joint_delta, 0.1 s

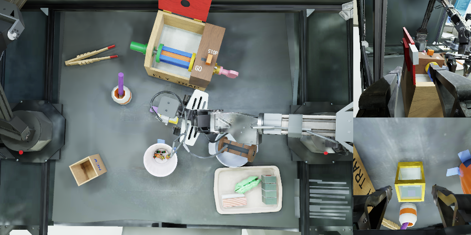R joints -4 9 20 -9 36 21, 48 -11 85, 12 40 -91, -96 30 1, 64. L joints 72 38 -20 91 -95 -85, 394 102 256, -41 -91 2, -89 40 22, 39. Camera -8 -1 910, 6 0 -100, 1 -100 0

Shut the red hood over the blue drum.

R500500500500500500501 L497499502500501500499
